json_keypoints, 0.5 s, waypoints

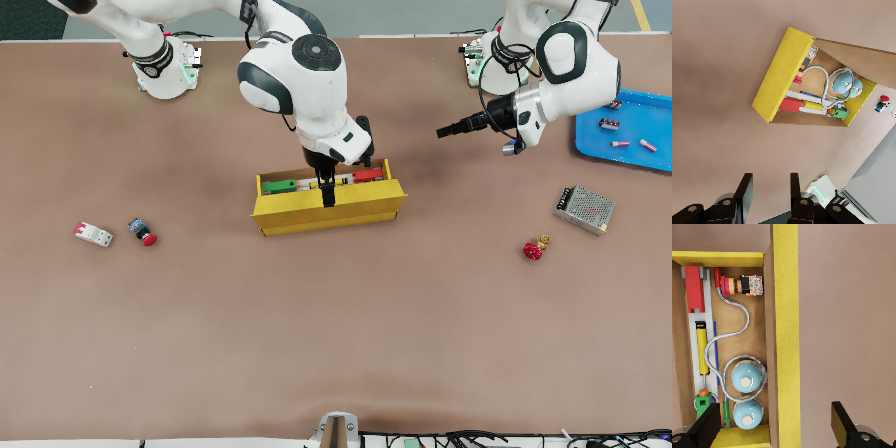R 497 -8 255, 14 2 -99, 98 13 14, 90. L 324 279 207, -10 -76 -64, 55 -58 60, 34. Camera 875 20 1044, -35 -1 -94, 0 100 -1
{"right": {"points": [480.6, -10.7, 373.7, 442.9, -15.1, 247.4, 550.7, -1.2, 262.4]}, "left": {"points": [335.9, 370.7, 284.3, 339.4, 263.7, 223.7, 309.6, 295.0, 191.0]}}

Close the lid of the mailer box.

{"right": {"points": [477.6, -10.6, 376.6, 440.5, -15.1, 250.0, 548.3, -0.9, 265.6]}, "left": {"points": [330.5, 368.2, 294.6, 335.7, 258.9, 238.6, 305.3, 288.1, 204.8]}}
